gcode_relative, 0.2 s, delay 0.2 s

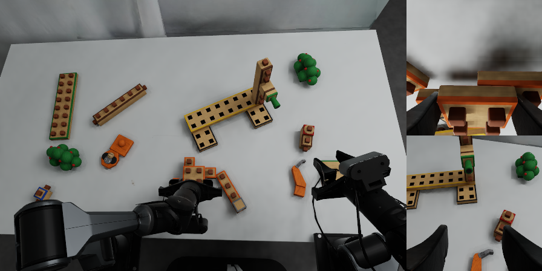R 187 -228 240, 77 32 -55, 33 -94 -9, 49. L 174 91 59, 50 0 -87, 1 100 0, 63. Camera -2 -2 869, 37 8 -93, 2 -100 -8

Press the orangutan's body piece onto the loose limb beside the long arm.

T1 G91 G1 X1.5 Y2.9 Z-18.4 A0.2 B7.6 C-2.6 S49.6
T2 G91 G1 X5.0 Y-16.2 Z2.7 A0.0 B0.1 C6.9 S21.8
